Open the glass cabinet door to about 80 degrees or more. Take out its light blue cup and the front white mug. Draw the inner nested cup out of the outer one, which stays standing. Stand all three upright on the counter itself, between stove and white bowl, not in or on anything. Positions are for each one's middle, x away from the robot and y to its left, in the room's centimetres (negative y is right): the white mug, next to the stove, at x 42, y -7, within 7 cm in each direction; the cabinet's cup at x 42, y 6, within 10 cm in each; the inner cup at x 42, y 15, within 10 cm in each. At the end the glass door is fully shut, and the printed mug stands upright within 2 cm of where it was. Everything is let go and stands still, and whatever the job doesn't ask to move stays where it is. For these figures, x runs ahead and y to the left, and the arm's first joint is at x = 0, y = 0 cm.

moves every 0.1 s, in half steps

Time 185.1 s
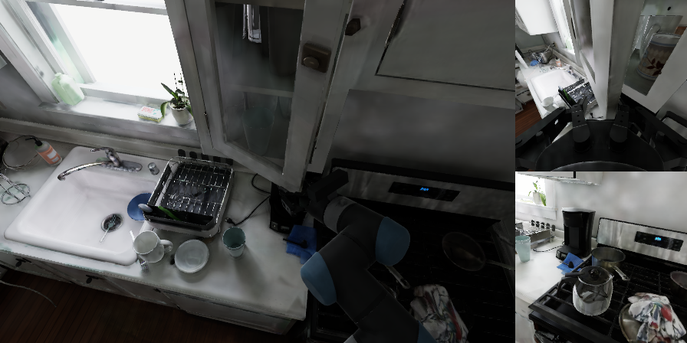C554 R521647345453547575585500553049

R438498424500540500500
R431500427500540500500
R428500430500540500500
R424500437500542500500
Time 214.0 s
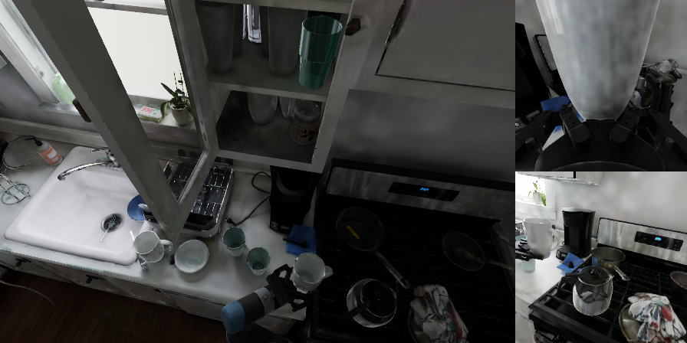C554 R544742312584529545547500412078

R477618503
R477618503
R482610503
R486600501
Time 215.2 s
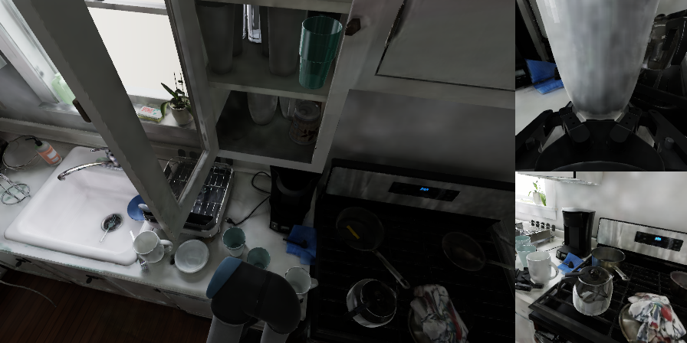C554 R540778313584530545547500412078

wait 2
R499500502
R499502502
R500504500
R500506500
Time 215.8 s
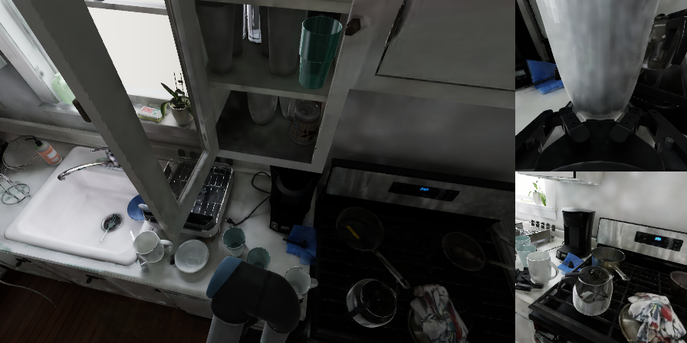C554 R540778313584529545547500412078

R500506500
R500506500
R500506500
R500506500
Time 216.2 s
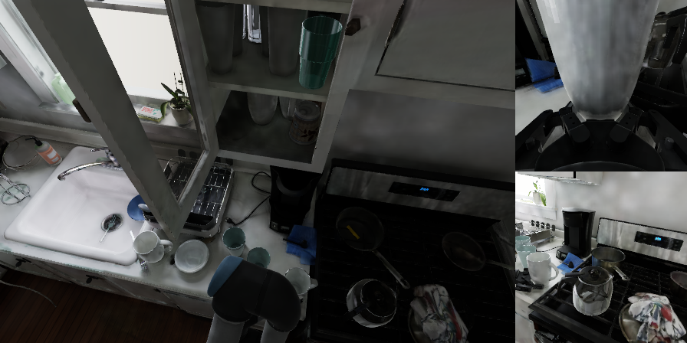C554 R540779313584529545547500412078

R500506500
R500506500
R500506500
R500506500
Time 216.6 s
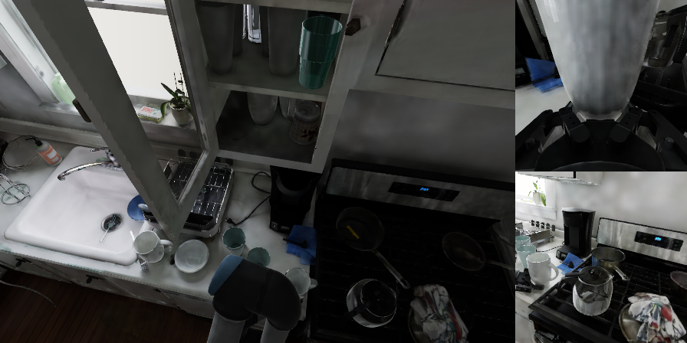C554 R540780313584529545547501412078

R500500500
hold
R500498500
hold
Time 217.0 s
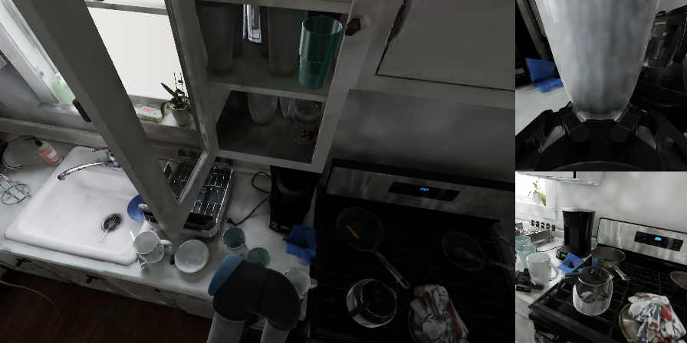C554 R540779313584529545547500412078

hold
R498500499500500500514
R498500499500500500507
R500500500500500500507
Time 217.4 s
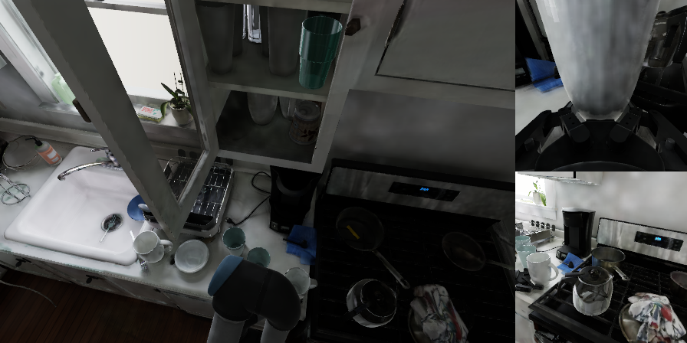C554 R540779313584529545547500412082

hold
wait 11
R490498494
R479498488
R463492481
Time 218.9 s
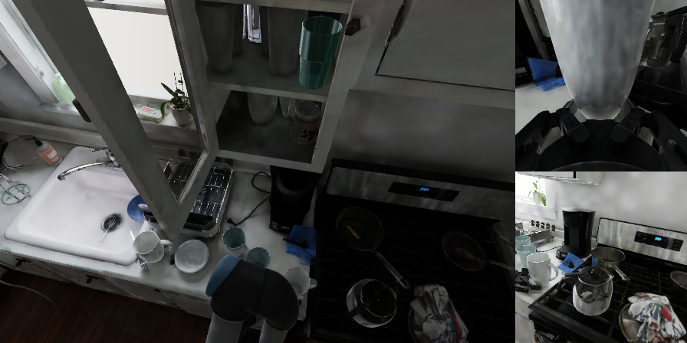C554 R538779312584529545547500412084

R454490475
R445478470
R445468470
R458436473
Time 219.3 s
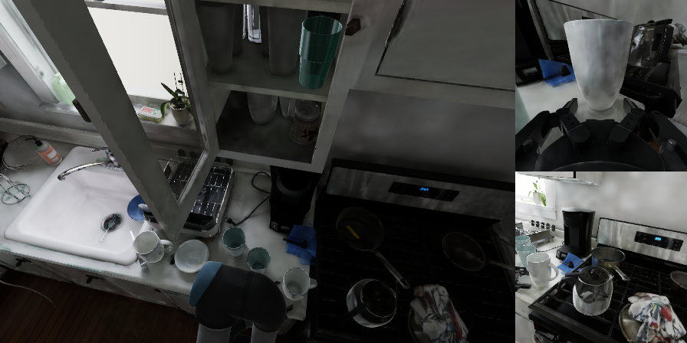C554 R529775307584529545547500412084

R471414478
R486388480
R491380483
R497372482
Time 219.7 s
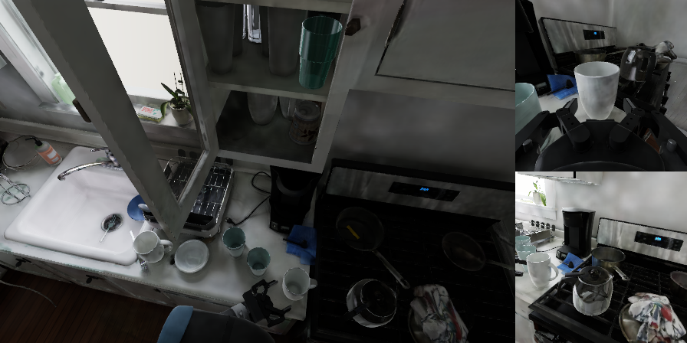C554 R526755303584529545547500412084

R497372482
R480380486502498501500
R463388492501496503500
R430404501498492503487
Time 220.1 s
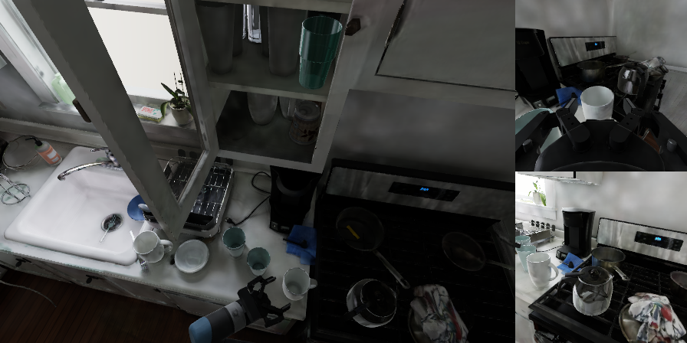C554 R522734301583530546548500412084

R412412504497492505487
R396420507496490507479
R398420508496490507491
R398420508496488507483
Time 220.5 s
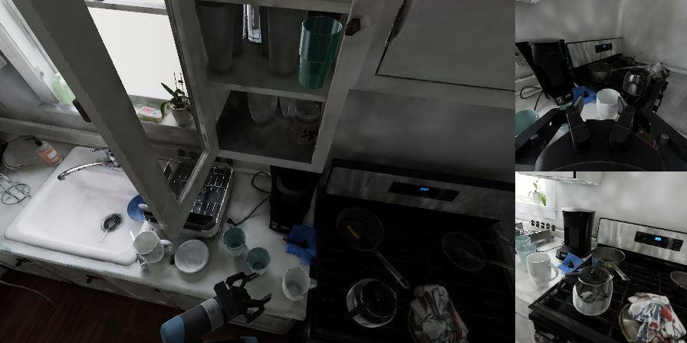C554 R504720302579535550554499416063

R397420509496488507490
R395420508498490508482
R395422508496490507490
R396420507496490507482
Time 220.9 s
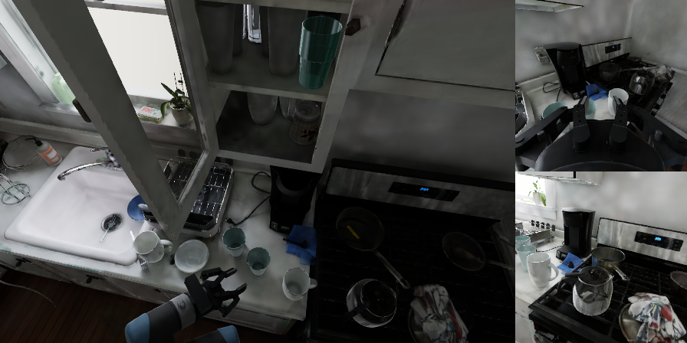C554 R486706303574540554559499419045

R398420508495488509491
R396420507495490509483
R395422508496490507491
R394422510496490507482
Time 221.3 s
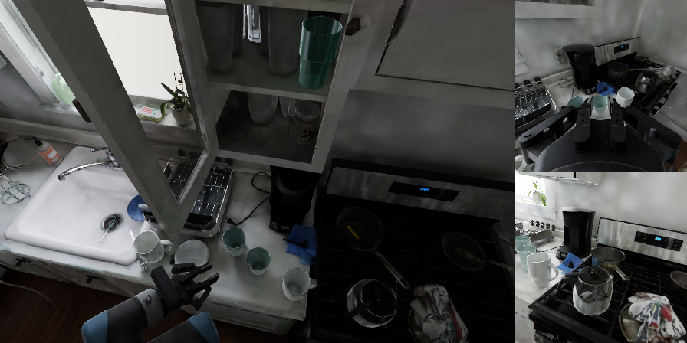C554 R467692304569545557564499423027

R396424511496488507491
R394424510495488509483
R395426508493490508491
R401424511494490506482
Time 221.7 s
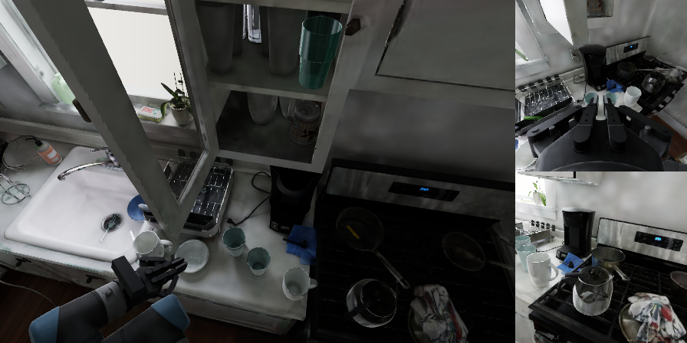C554 R449678306562550560569499428009

R409426514494492506491
R434428526497494505491
R455430534
R481432544
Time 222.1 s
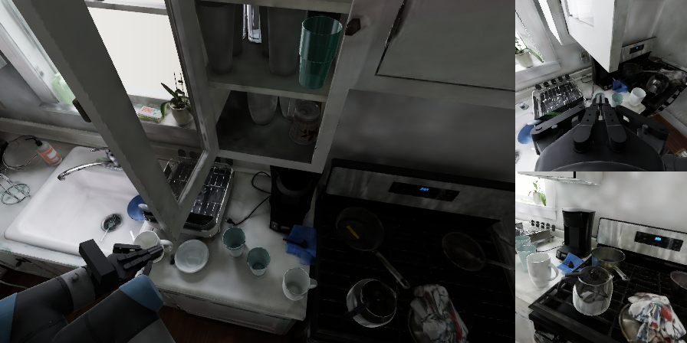C554 R438664310559553561572500430001

R491432548
R498436550
R499438548
R500450539
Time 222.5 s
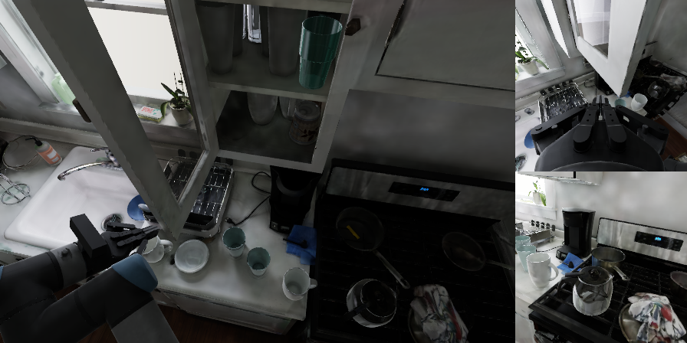C554 R438652318559553561572500430001

R499458534
R499476522
R497486517
R499498509
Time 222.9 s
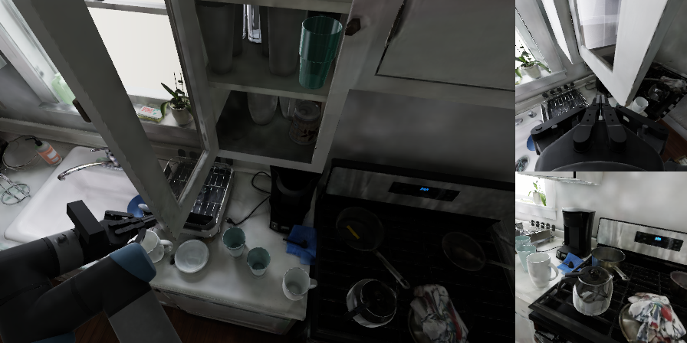C554 R438647321559553561572500430001

R499502506
R498504503
R498504503
R498502503
R498504503
R498502503
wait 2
R508502498
R519502495
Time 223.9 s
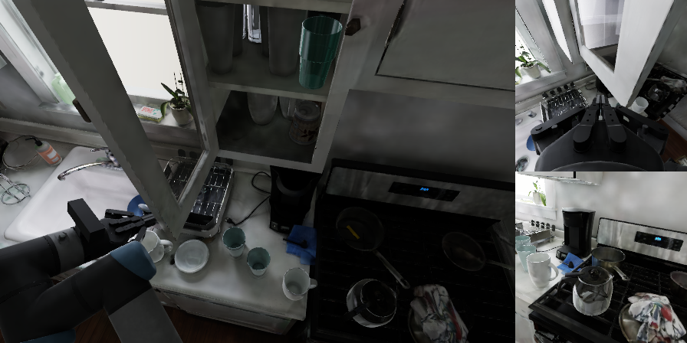C554 R439647322559553561572500430001

R537500492500498500499
R548498489
R559498486500496500499
R564498486500494500499
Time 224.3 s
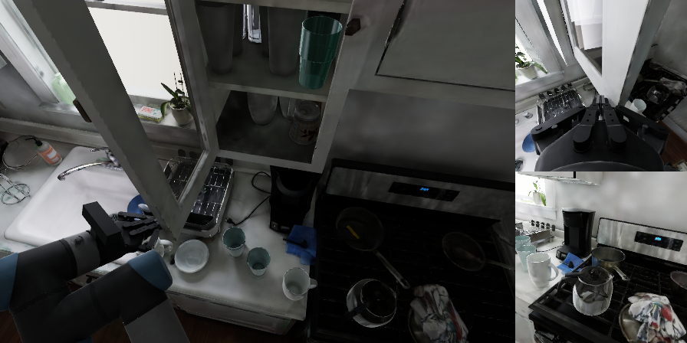C554 R447647320558553562573500432001

R571498486500490500499
R574496488500490500499
R584498491500488500499
R591498495500486500499
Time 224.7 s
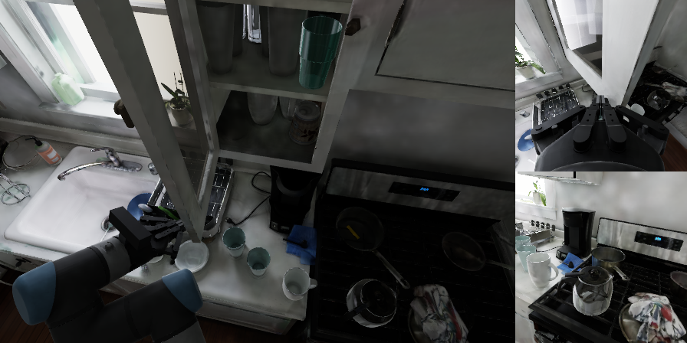C554 R460647319554553566577500437001

R598498502500484500499
R600496507500484500499
R600498515500484500499
R600498519501484498499
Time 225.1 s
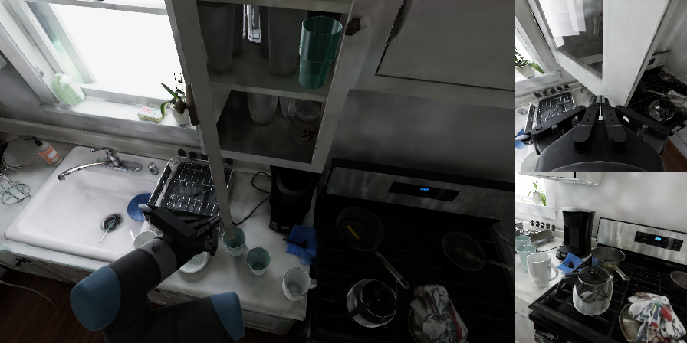C554 R478647321546553571584500445001

R598500527501484498499
R595498532501484498499
R590500541500484500499
R589498545500484500499
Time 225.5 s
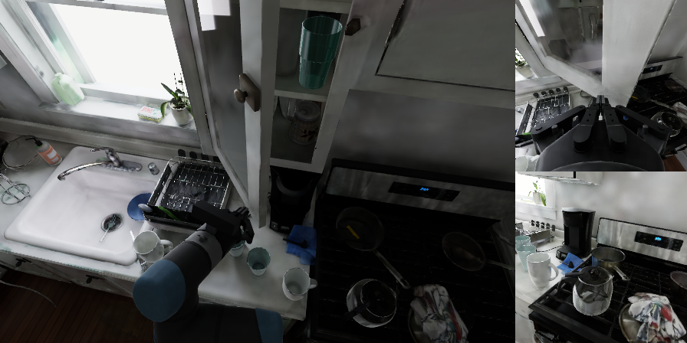C554 R495647328539553575589500454001

R584500554500484500499
R582500557500484500499
R574500564500486500499
R570498566500486500499
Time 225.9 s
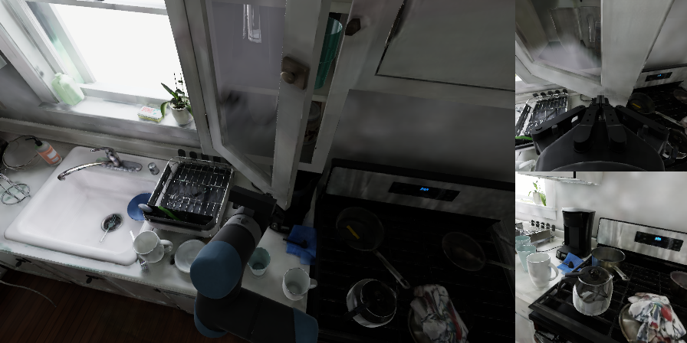C554 R509647339532553579593500463001

R559498569500488500499
R555496569500488500499
R545496566501490498499
R542496564501490498499
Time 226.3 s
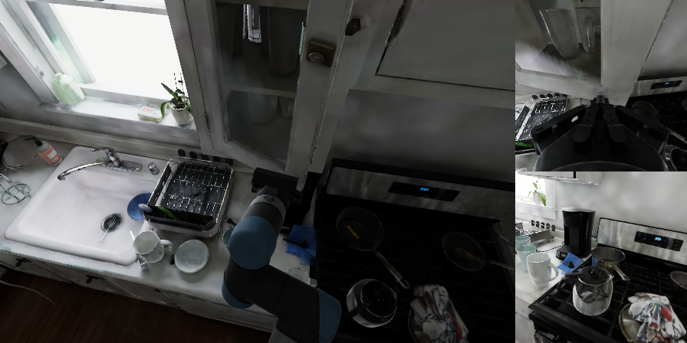C554 R518647351526553581595500469001

R533498559501490498499
R529498557500492500499
R522498550500492500499
R518498545500494500499
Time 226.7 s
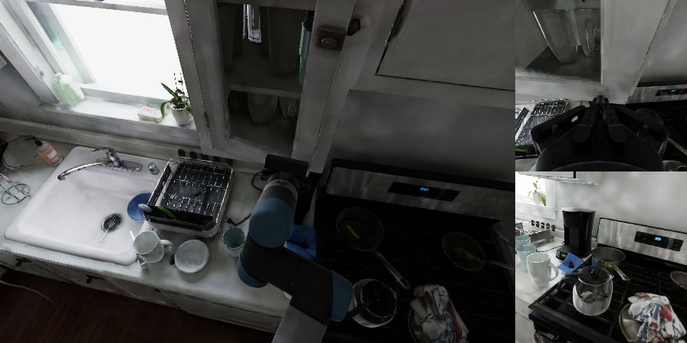C554 R523647361522553582597500475001

R514498539500494500499
R513498538500494500499
R511498532
R510498527501496498499
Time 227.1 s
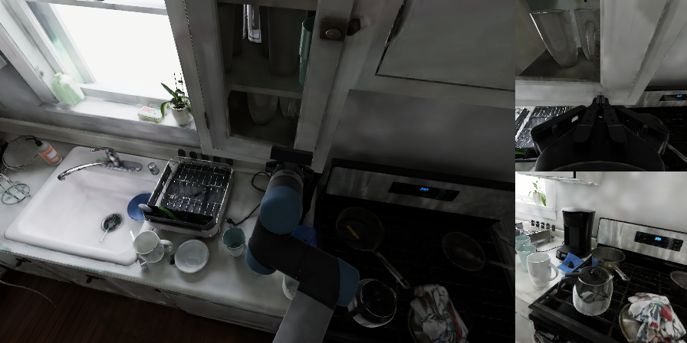C554 R525647367519553582598500478001

R507498516
R503498511
R501498505
hold
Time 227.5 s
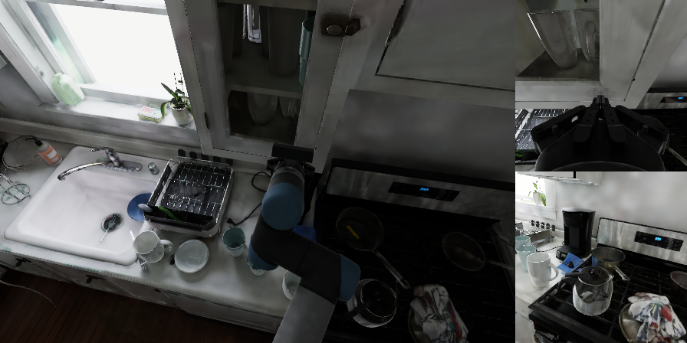C554 R526647369519553583598500478001

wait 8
R501500503
hold
hold
hold
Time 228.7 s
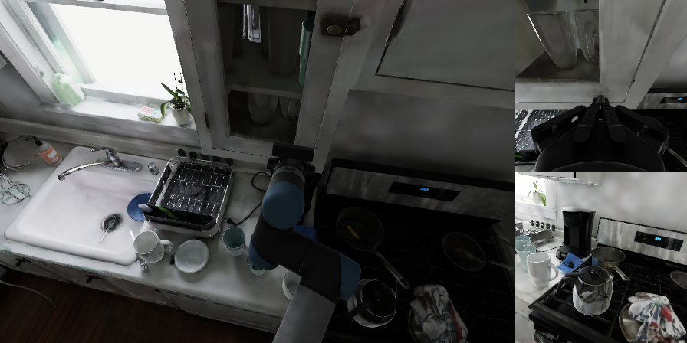C554 R526647369519553583598499478001

R499500502
hold
R501500503
hold
hold
R501500503
hold
hold
R501500503
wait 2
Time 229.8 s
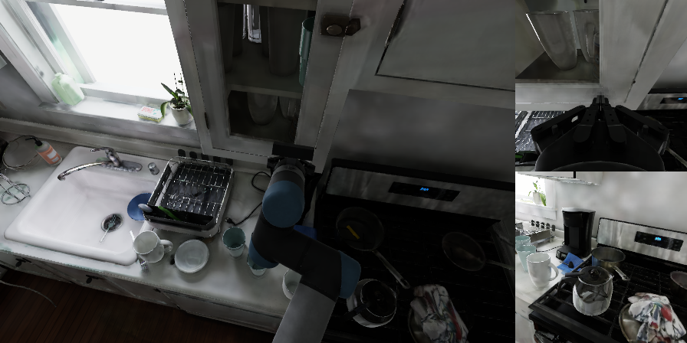C554 R526647370519553583598499478001

R500500500
R500500500
hold
hold
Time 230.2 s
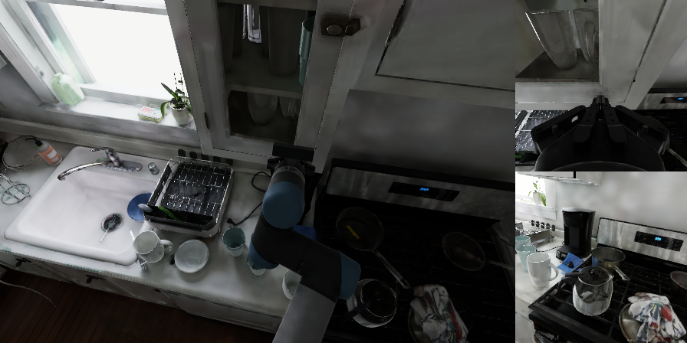C554 R526647370519553583598499478001

hold
hold
R492502482497500501499
R487504462
R478508434492500502499
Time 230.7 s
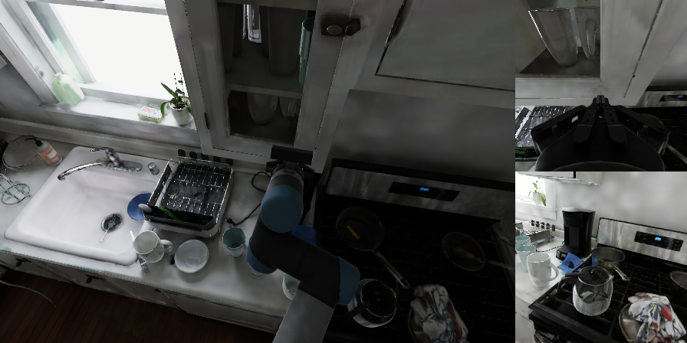C554 R525648366518554582598500478001

R473510419492498502499
R465524417488498505499
R463536425485498505499
R459566448479498508514
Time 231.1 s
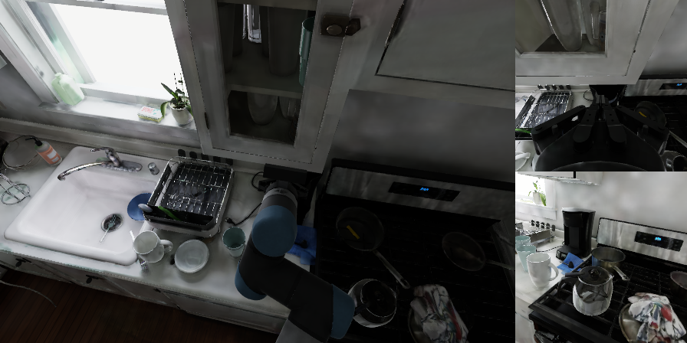C554 R519653352516561578598501479001

R455586462473498510500
R449610477470498512509
R448614479467498513500
R447618483467498513500
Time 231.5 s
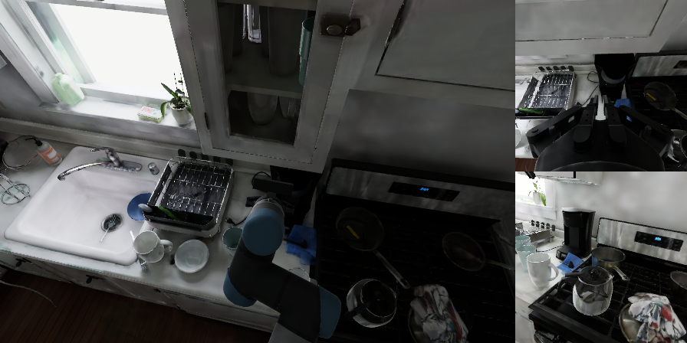C554 R510671347510575565598504480010

R447620483467498513504
R446622485467498513510
R446622485466498515509
R446620485466498515510
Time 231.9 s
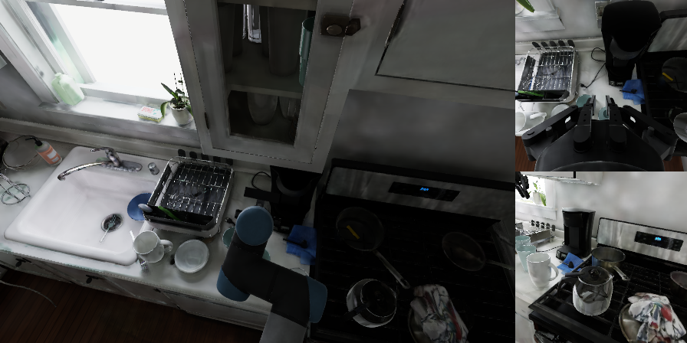C554 R501692345502587549598508480020

R447622483466498515505
R451620485468498511510
R456618488471498511505
R467610497477498507506
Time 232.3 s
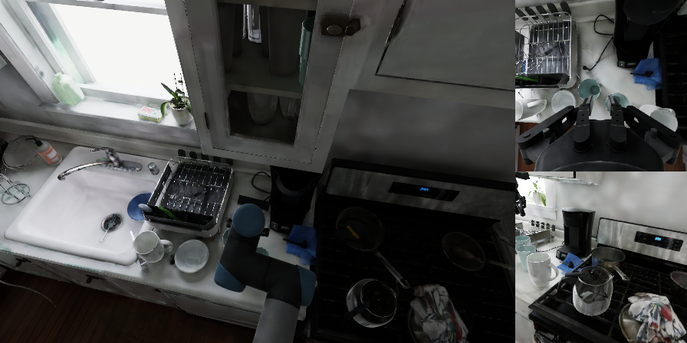C554 R492712342495595532597512480029

R477604503482498508500
R491592511491500504500
R498584515
R501568514
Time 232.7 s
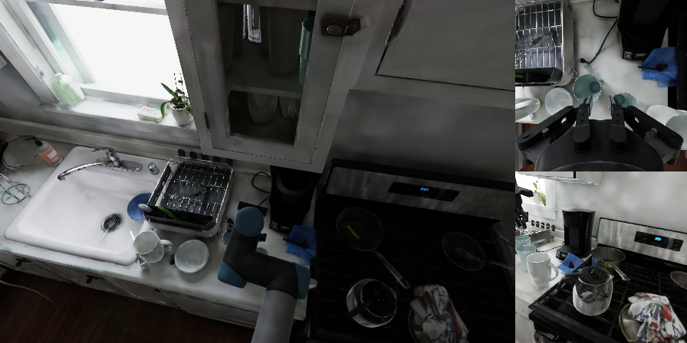C554 R491728344493596527597513479031

R501556514
R499538509
R500526504
R498514499
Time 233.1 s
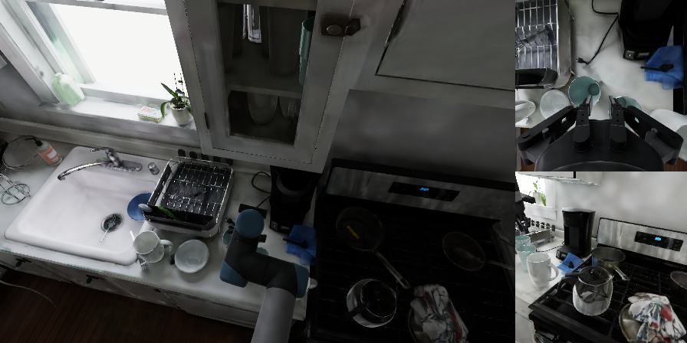C554 R491733346493596527597513479031

R498508499
R500506500
R500506500
R500504500
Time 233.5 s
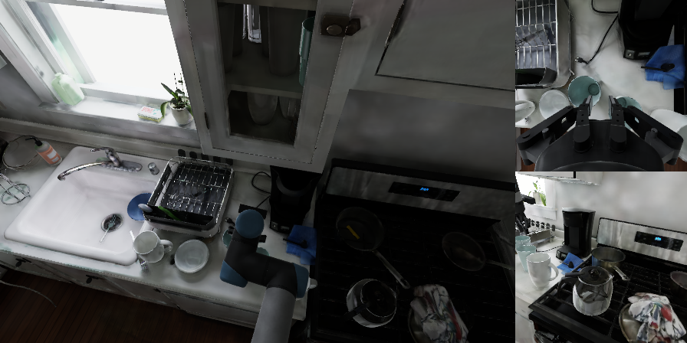C554 R491734346493596526597513479031

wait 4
R499508502
R495518504
R493530508
R492536509
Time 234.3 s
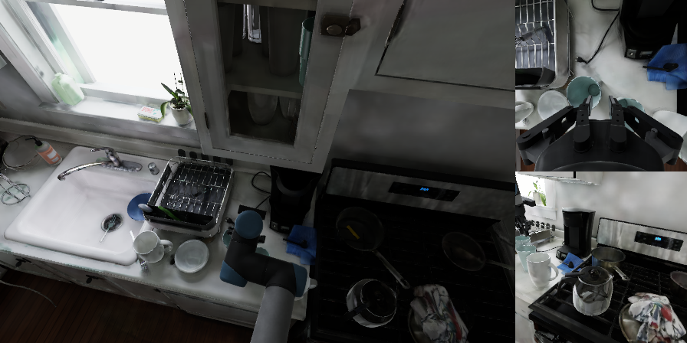C554 R490738347493596526597513479031

R495536509
R495534509
R498530508
R498528508
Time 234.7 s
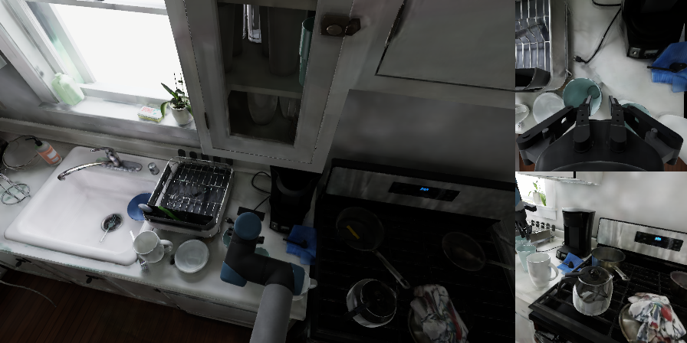C554 R489743349493596526597513479031

R500522504
R498518503
R499512502
R499510502
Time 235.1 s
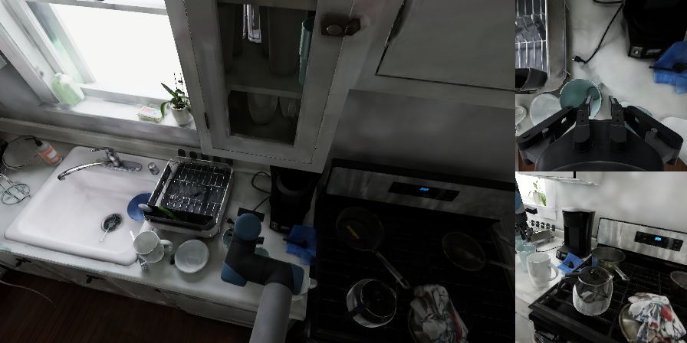C554 R489746349493596526597513479031

R500506500500500500469
R500504500500500500469
R498500499500500500470
R500500500500500500485
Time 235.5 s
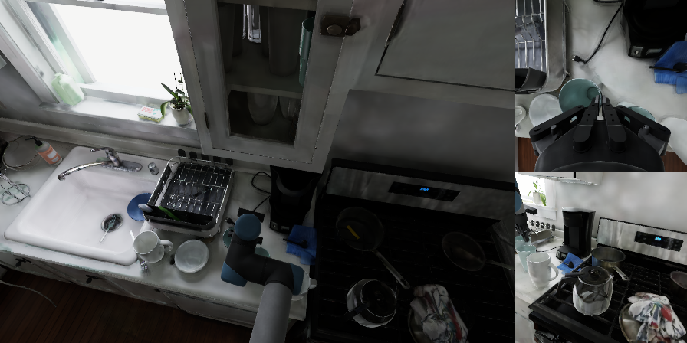C554 R489747349493596526597513479004

hold
R500500500500500500495
R500500500500500500495
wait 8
R500492500
R500482500
R500454500
R500430500
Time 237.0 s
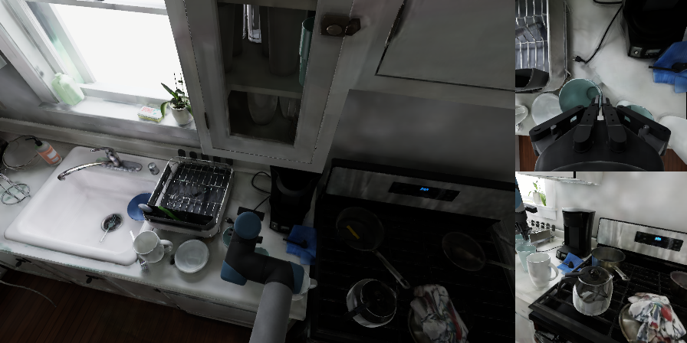C554 R489743349493596526597513479005

R499402502
R501390503
R501384503
R502388501
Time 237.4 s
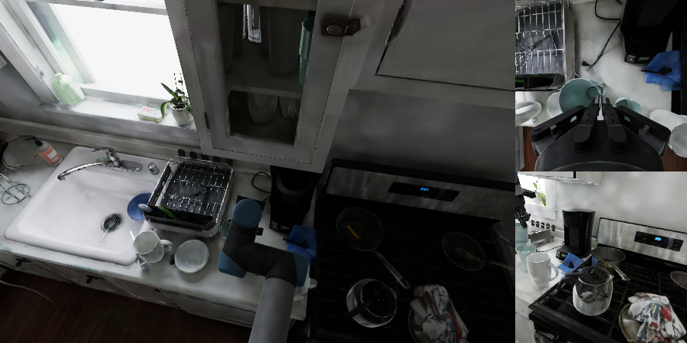C554 R489725349493596525597513479005

R500408500
R500422500
R500450500
R500462500
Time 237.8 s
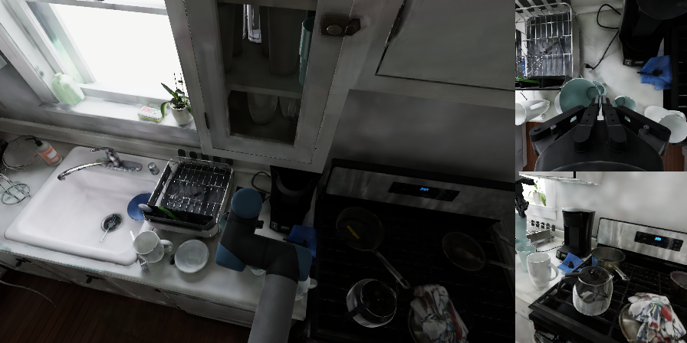C554 R489714350493596525597513479005

R500480500
R500486500
R500490500
R500492500
R500492500
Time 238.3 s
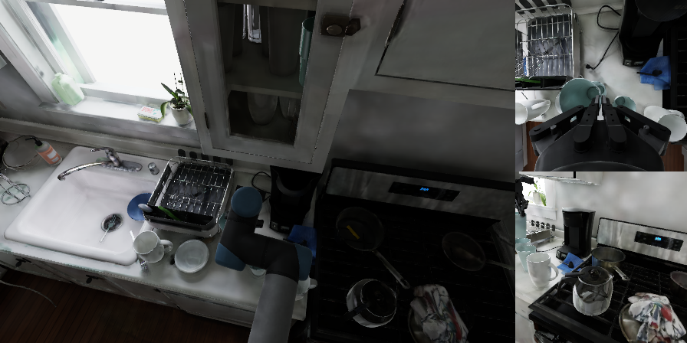C554 R489713350493596526597513479005

R500492500
R500494500
R500496500
hold
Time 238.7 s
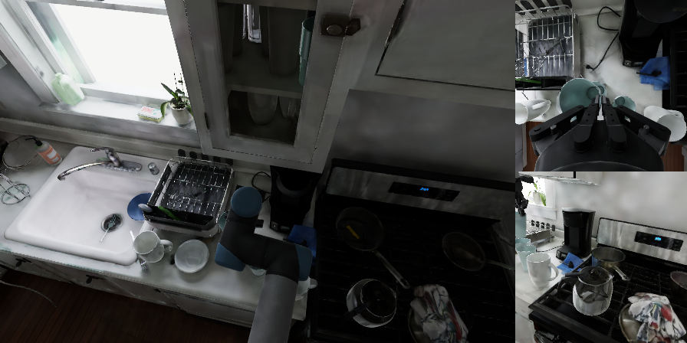C554 R489712350493596526597513479005

hold
R496498479
R495498458
R491500421
R489502403
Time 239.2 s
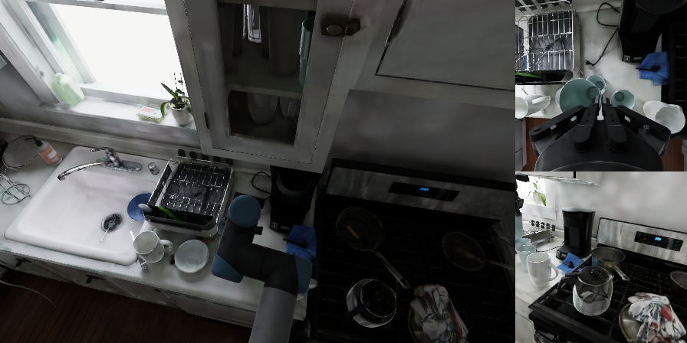C554 R488711341493596526597513479005

R489502389
R487502391
R490514402
R490526413
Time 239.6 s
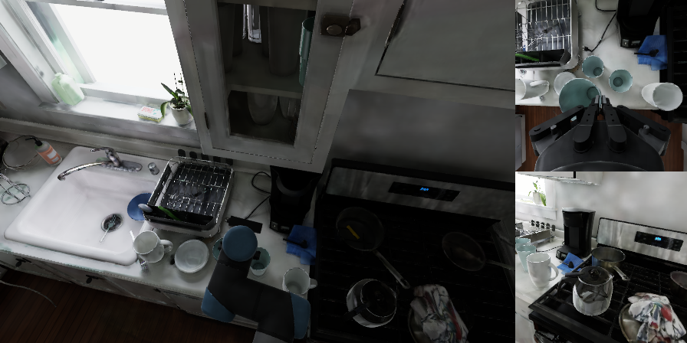C554 R486712322493596527597513479005

R494558448
R496578475
R499598495
R499600497
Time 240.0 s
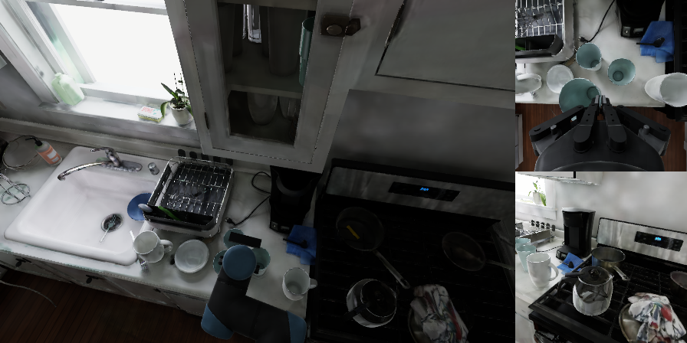C554 R486725317493596527597513479005

R499598497
R498592499
R498580499
R498572499
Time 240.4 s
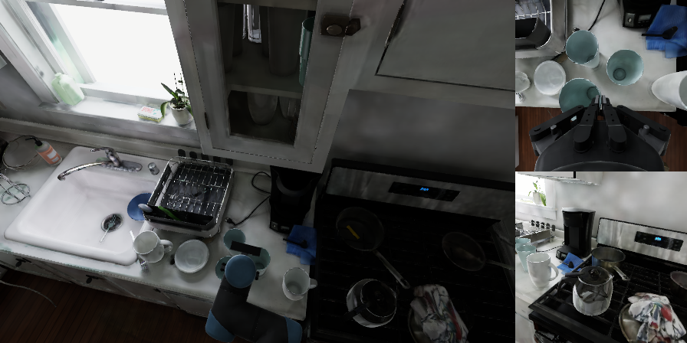C554 R486740317493596527597513479005

R498556499
R499548497
R498532499
R499524497
